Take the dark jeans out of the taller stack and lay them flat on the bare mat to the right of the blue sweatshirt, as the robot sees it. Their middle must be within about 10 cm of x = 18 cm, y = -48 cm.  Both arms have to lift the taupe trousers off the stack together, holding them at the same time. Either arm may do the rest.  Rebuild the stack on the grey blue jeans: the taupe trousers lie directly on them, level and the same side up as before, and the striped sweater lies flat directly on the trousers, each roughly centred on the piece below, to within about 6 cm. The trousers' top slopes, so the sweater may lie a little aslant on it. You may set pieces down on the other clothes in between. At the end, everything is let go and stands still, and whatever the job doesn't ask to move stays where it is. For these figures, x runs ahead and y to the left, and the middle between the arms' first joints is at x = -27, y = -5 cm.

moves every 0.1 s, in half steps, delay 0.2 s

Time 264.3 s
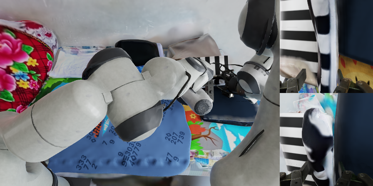C548 R610670427478560577509580441061e577536327 L570678430510551586515584448064e492575316

R501508510 L509520507
R501506508 L510520505
R501506508 L510520505496504502500
R501506506 L510520505
R500506504 L507518507
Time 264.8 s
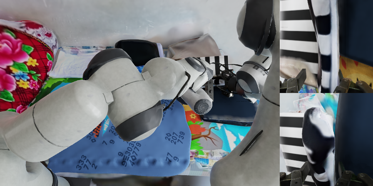C548 R610671428478560577510580441061e577537328 L570678431510551586515584448064e492576317

R500504502 L506514505
L504508502
hold
hold
L498498496
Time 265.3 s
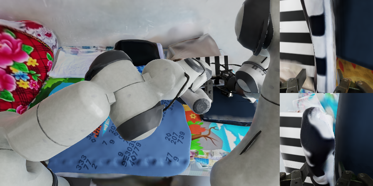C548 R610672429478560577510580441061e577538329 L571680432511552585513584447064e492578318

L496498498
L496498498
L496498498
L496498498
L496498498
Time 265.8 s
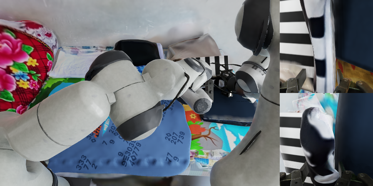C548 R610672429478560577510580441061e577538329 L572681432511552585513584447064e492578319

L496498498
L496498498
R500498498500500500460 L496498498500500500460
R500498498500500500460 L496498498500500500460
R500498498500500500460 L496498498500500500460
R498498500500498500460 L497508494498500500460
R496496502500498500460 L497514494498500500460
